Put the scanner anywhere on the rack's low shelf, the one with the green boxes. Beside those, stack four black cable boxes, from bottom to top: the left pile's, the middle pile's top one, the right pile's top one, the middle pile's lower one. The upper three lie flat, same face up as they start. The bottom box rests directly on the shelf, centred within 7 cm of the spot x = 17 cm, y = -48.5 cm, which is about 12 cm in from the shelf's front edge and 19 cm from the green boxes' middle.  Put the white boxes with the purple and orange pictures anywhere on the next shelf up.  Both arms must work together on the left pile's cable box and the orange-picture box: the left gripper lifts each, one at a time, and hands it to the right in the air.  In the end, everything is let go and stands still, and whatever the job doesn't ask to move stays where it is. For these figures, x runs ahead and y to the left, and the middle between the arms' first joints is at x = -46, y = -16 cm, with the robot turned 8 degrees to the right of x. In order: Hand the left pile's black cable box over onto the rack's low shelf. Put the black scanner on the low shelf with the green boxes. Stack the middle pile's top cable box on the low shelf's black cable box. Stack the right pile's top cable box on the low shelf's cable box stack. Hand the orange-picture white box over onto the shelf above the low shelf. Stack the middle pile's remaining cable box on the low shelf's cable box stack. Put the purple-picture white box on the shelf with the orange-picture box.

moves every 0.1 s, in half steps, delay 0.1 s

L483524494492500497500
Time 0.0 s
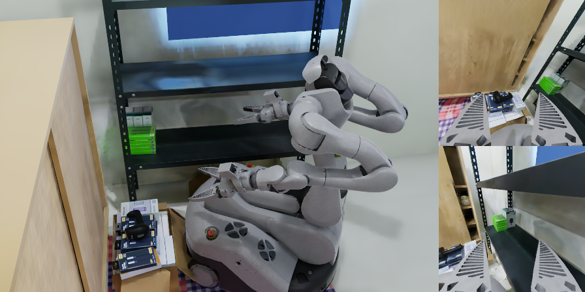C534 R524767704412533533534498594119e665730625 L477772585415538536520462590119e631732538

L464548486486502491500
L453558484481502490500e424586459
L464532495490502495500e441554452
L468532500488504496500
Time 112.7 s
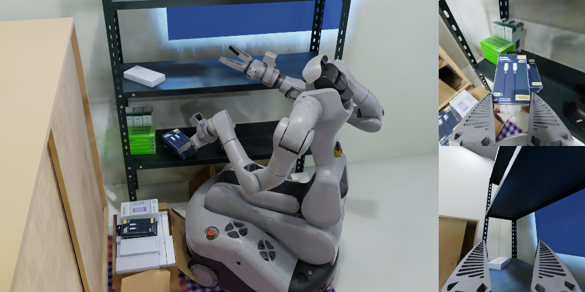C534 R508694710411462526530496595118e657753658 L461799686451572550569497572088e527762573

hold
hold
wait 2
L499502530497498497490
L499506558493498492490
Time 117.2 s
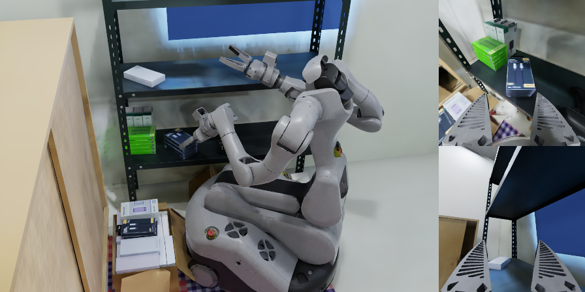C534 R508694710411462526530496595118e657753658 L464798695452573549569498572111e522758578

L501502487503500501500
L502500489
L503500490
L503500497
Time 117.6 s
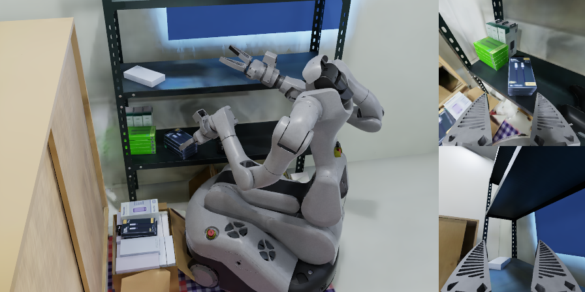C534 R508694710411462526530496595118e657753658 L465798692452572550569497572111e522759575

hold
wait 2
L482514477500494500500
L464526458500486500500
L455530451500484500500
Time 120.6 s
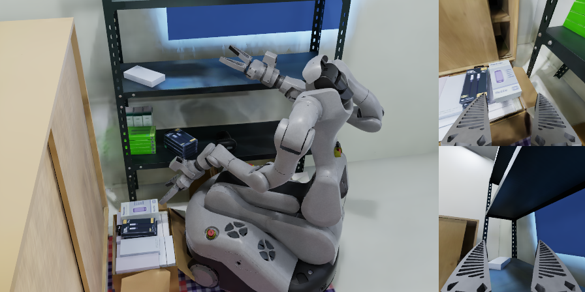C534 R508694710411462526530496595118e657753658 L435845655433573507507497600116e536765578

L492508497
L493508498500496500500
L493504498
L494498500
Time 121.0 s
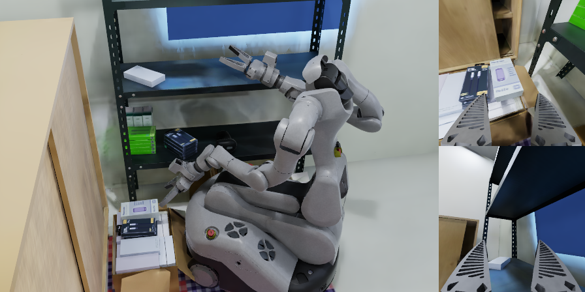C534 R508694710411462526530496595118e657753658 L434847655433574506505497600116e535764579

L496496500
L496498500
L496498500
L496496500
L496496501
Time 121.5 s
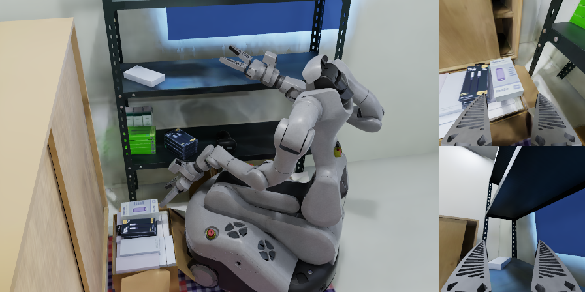C534 R508694710411462526530496595118e657753658 L434847655433574506505497600116e534763580

L496496501
L496496501
L496496500
L496496500
L497498499
L498498501
L498498501
L476512499499502503500
L456526498499506503500
L445528496499510503500
L448524494498508501500
L463514493
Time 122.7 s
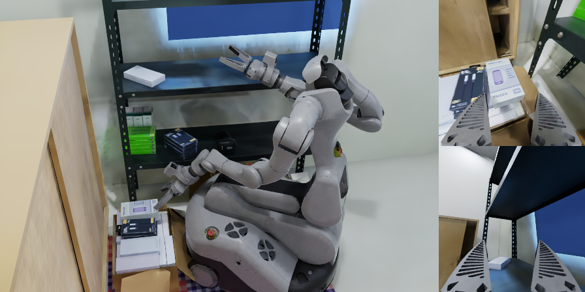C534 R508694710411462526530496595118e657753658 L426853655433574509510497599116e528760581

L475510497501502502500
L485516500
L490520497
L493516498
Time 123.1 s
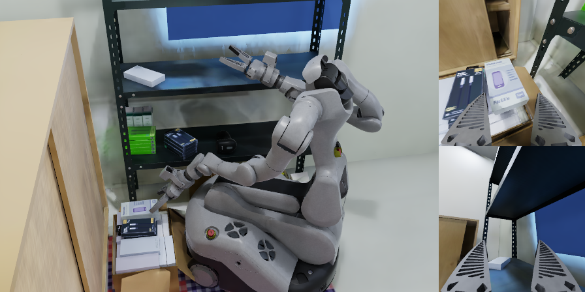C534 R508694710411462526530496595118e657753658 L423857654433574509511497599116e523757582

L494506502e482486503
L495506504e481486505
L489508494
L494510496
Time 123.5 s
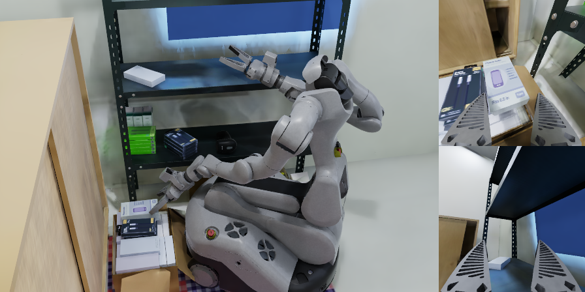C534 R508694710411462526530496595118e657753658 L422859654433573509511498599116e521755583

L497510503
L497510503
L498508505
L498504505
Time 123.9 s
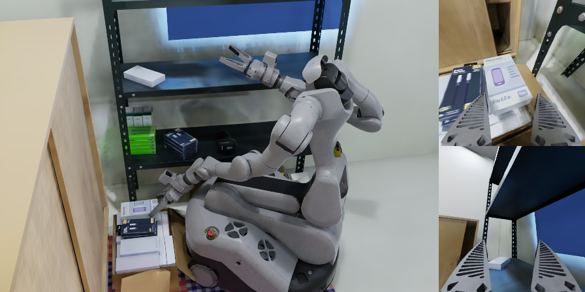C534 R508694710411462526530496595118e657753658 L422862654433573509511497599116e519753585

L497500503
L497498503
hold
L499498503
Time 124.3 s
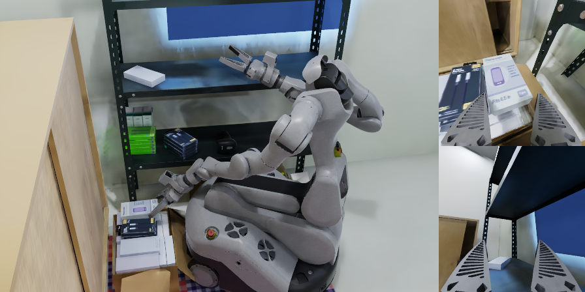C534 R508694710411462526530496595118e657753658 L422862654433573509511497599116e518752586

L499498503
L499498503
L499498503
L499498503
L499498503
L499498503
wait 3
L499498503500500500460
L501498502500500500460
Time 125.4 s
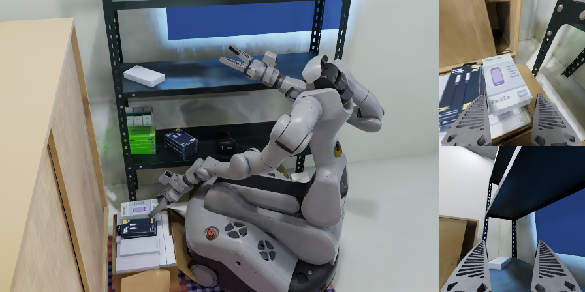C534 R508694710411462526530496595118e657753658 L422862654433573510511497599103e518752587

L500500500500500500460
L499500498500500500460
L499500498500500500460
L499472498
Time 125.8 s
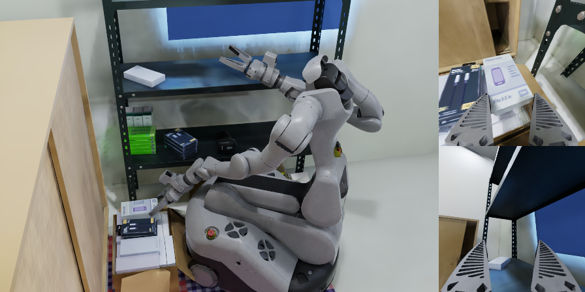C534 R508694710411462526530496595118e657753658 L422862655433573510511497599103e519753585

L499446498
L502434495
L505438492
L513424490501506504490
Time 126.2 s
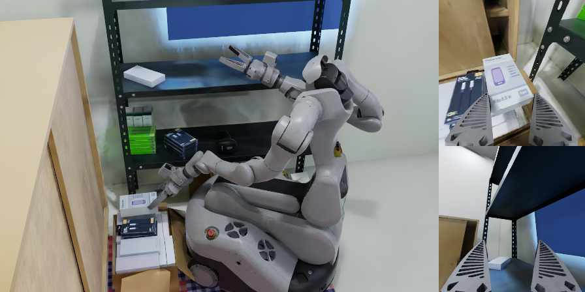C534 R508694710411462526530496595118e657753658 L422849655432573510511497599103e524759577

L522414489501514508490
L536406482503520512490
L543400479503522514490
L544398476503524514490
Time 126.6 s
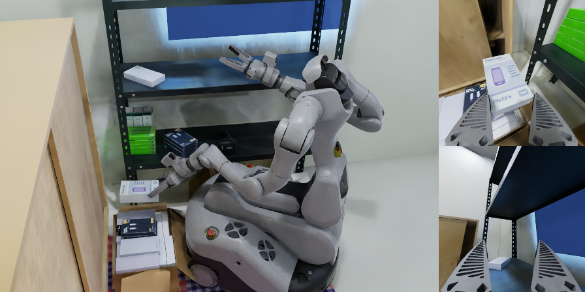C534 R508694710411462526530496595118e657753658 L427828653428567521524496597103e532765565

L546398480503524514490e548520425
L541394484505524513490e543512434
L542394488507522512490
L538392494506522510490
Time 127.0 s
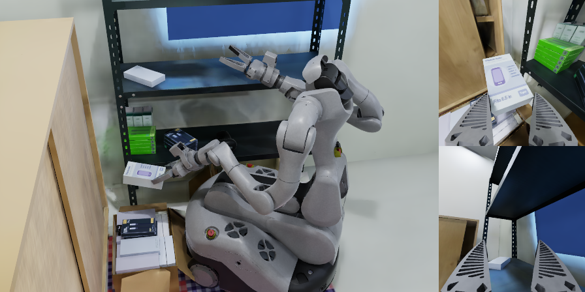C534 R508694710411462526530496595118e657753658 L435806651427558535540495592102e539768551

L538390498506522510490
L535386501506522510490
L536386503506522509490
L534386504507522508490
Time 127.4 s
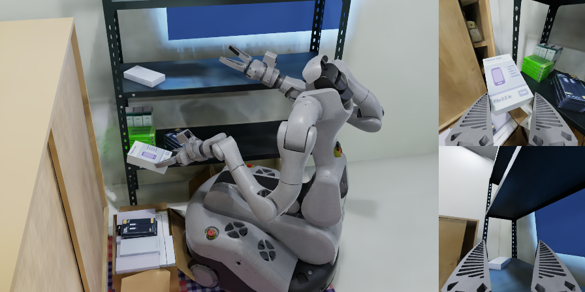C534 R508694710411462526530496595118e657753658 L442784651430552548553494584102e539767542

L533382508508522510490
L531380509508522510490
L532380511508522510490e459480484
L531378509508522510490e446470476
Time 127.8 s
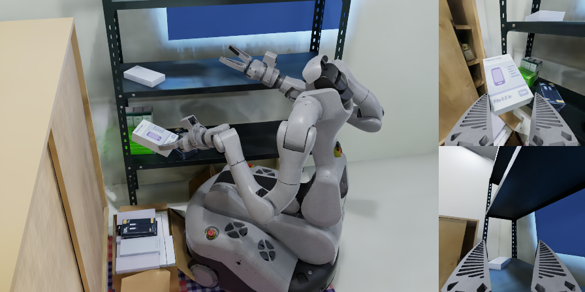C534 R508694710411462526530496595118e657753658 L449762653436545562566492575102e534763538

L527378502507520512490
L524378501505518513490
L527380504507520512490e429438461
L523382508504520511490e423430468
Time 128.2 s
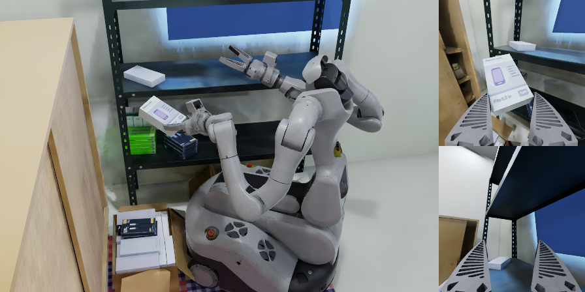C534 R508694710411462526530496595118e657753658 L456739654444538573577492563102e522755534

L520386514504518509490
L521396531500520506490
L520404541497520503490e404372480
L523414560492520501490e397342489
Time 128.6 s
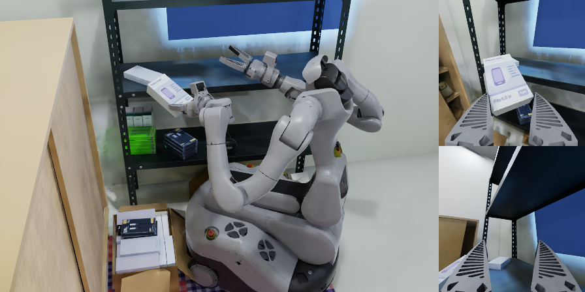C534 R508694710411462526530496595118e657753658 L464721661456537582587494549102e506738532

L515418565487516501490
L510426563487514501490
L506432560492512501490e442374540
L511444562491512499490e457380538
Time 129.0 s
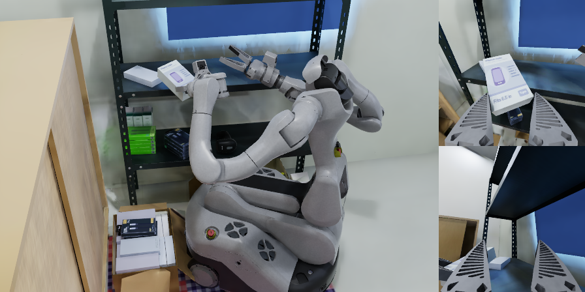C534 R508694710411462526530496595118e657753658 L469711675467546582592496539102e491713536

L505456539496508500490
L502460544494506500490
L513478561488508496490e478410554
L517472571488510496490e482394563
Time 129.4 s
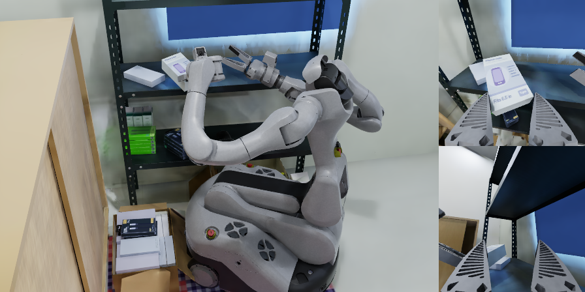C534 R508694710411462526530496595118e657753658 L472709686474554580594496533102e485696546

L504468571490504497490
L501484573488502496490
L506496575487502494490e505416580
L506492549493502498490e509428544
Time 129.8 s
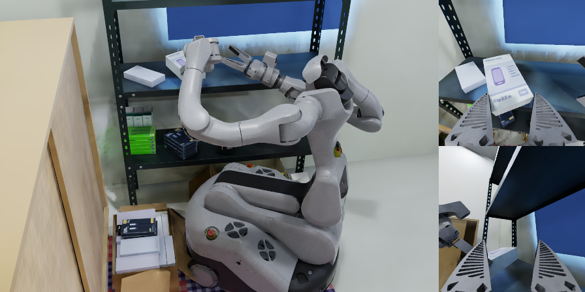C534 R508694710411462526530496595118e657753658 L473709700479563575595495531102e484681560

L497484548494500500490
L491496555491498499490
L500504556489500498490
L503502546491500499490e526438550
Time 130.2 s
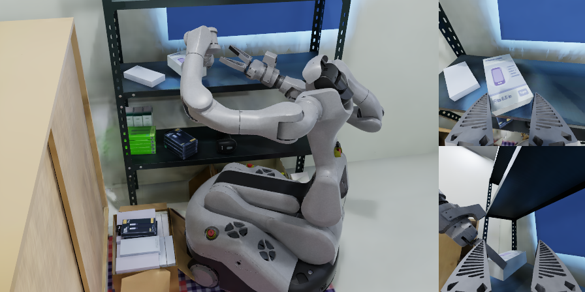C534 R508694710411462526530496595118e657753658 L472709710479567571595496531102e486670570

L501500530e524444529
L494492517501498502490
L494502511
L498514505
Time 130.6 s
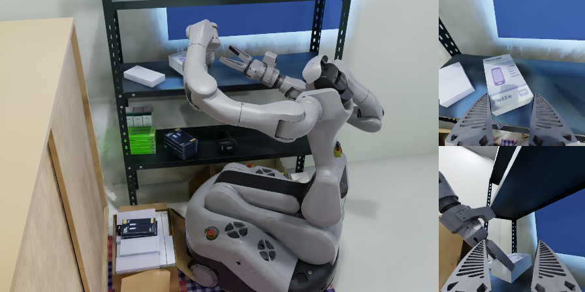C534 R508694710411462526530496595118e657753658 L473711714479569569595497531102e489664575

L498514505499500498490
L500514504e504490500
L499510503e504488499
L496500501
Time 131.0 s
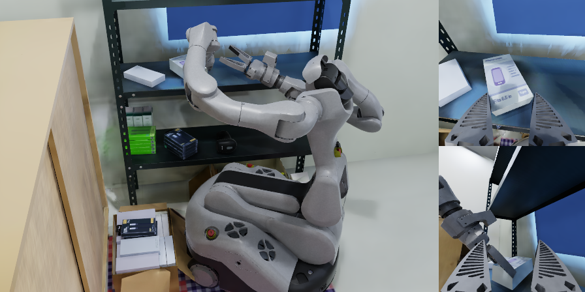C534 R508694710411462526530496595118e657753658 L473715715480570568595497531102e489664576

L498502501
L497508499
L497506499
hold
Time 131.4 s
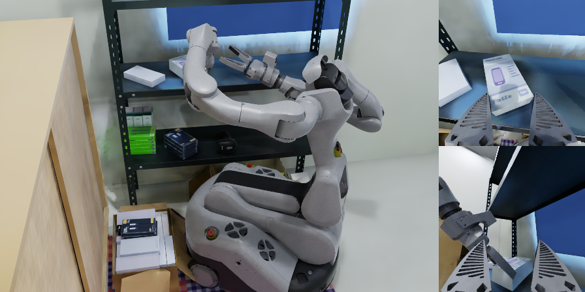C534 R508694710411462526530496595118e657753658 L473716715480570569595496531102e489664576

hold
hold
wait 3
L498500501500500500519
L498500501500500500519
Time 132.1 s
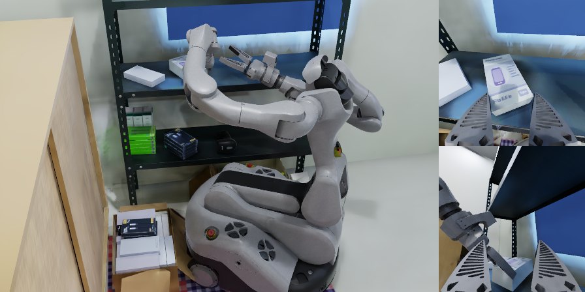C534 R508694710411462526530496595118e657753658 L472716715480570569595497531102e489664576

L500500500500500500518
hold
hold
hold
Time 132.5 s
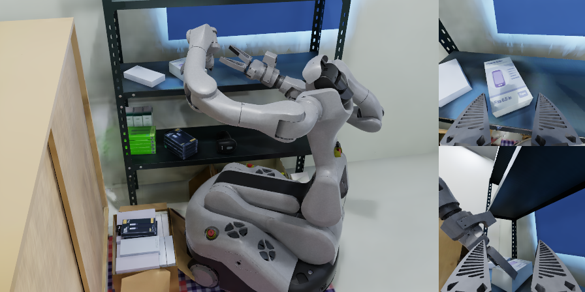C534 R508694710411462526530496595118e657753658 L472716715480569569595497531119e488664575

hold
L505488485
L508474471
L511464463
L511464461
L511470446
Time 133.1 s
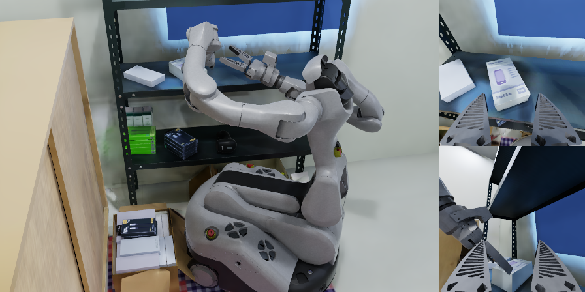C534 R508694710411462526530496595118e657753658 L474710709480569569595496532119e489662569

L510478438e505474440
L507486446e509474445
L505484457
L508488465
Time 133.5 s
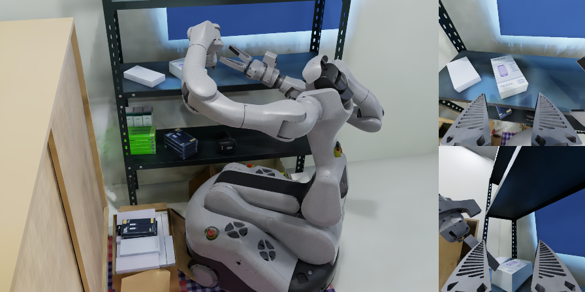C534 R508694710411462526530496595118e657753658 L476707699480569569595497531119e489659561

L507494467
L505494474
L505494479e510482477
L504494483e512478480
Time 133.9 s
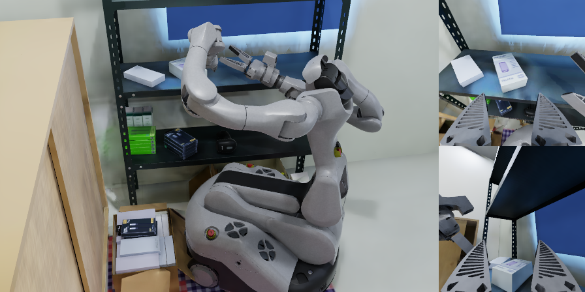C534 R508694710411462526530496595118e657753658 L477707694480570569595497532119e490658555

L506490487
L506494489
L506500487
L506498487
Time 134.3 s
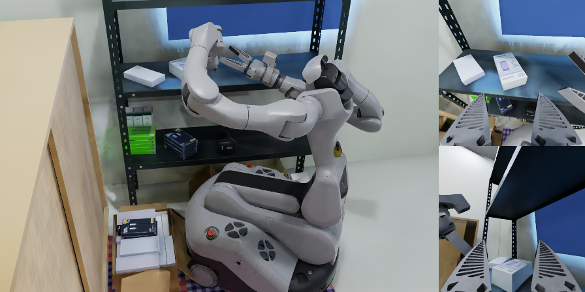C534 R508694710411462526530496595118e657753658 L477706691479569569595497532119e491656552

L505498490
L504498494
L504498499e506488498
L504498499e506488498
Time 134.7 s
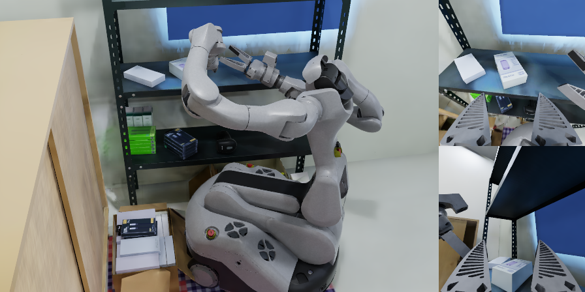C534 R508694710411462526530496595118e657753658 L477706690479570569595497532119e491655551

L504496499
L504498500
hold
hold
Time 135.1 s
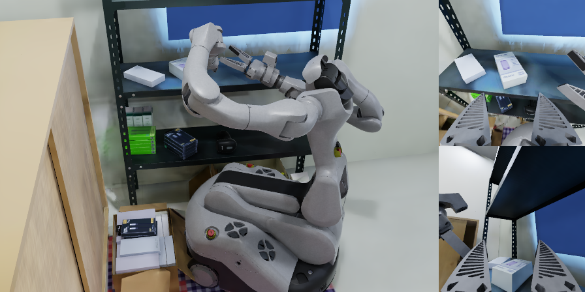C534 R508694710411462526530496595118e657753658 L477705690479569569595497532119e492654550

hold
hold
hold
hold
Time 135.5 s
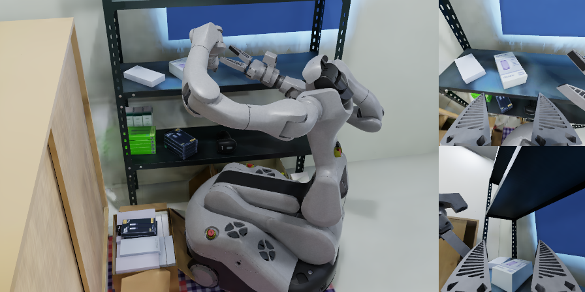C534 R508694710411462526530496595118e657753658 L477705690479569569595497532119e492654550

hold
hold
hold
hold
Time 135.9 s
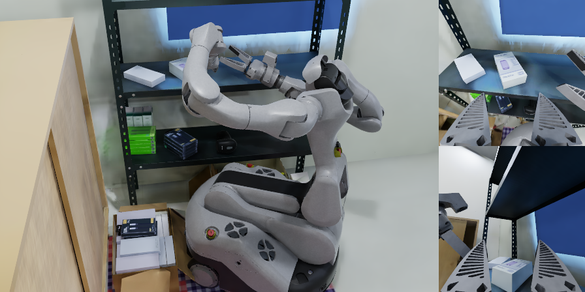C534 R508694710411462526530496595118e657753658 L477705690480569569595497532119e492654551

hold
hold
hold
hold
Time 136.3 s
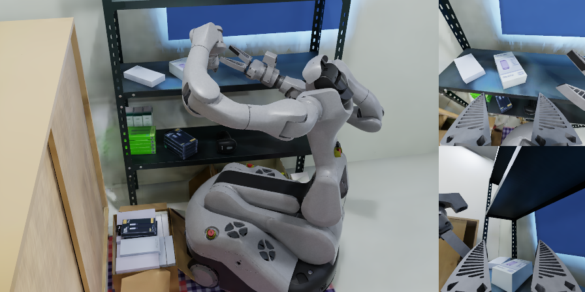C534 R508694710411462526530496595118e657753658 L478705690480569569595497532119e492654551

done
